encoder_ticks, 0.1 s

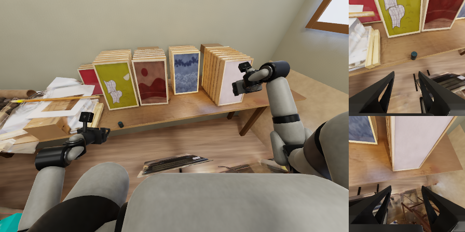R joints -18 28 7 -123 38 89 19, 592 -304 217, 68 -19 -71, 2 -96 27, 71. L joints 43 39 57 -140 44 49 -23, 410 422 88, 82 -4 -56, -4 -100 0, 56. Torso joints 602. Base. Camera 66 59 547, 70 0 -71, 0 -100 0
1847,2364,2129,652,2483,3065,2268,71,2534,2487,2693,461,2549,2611,1787,56,602,0,0,2048

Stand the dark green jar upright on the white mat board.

1847,2364,2129,652,2483,3065,2268,72,2534,2487,2693,461,2549,2611,1787,56,602,9,-5,2047
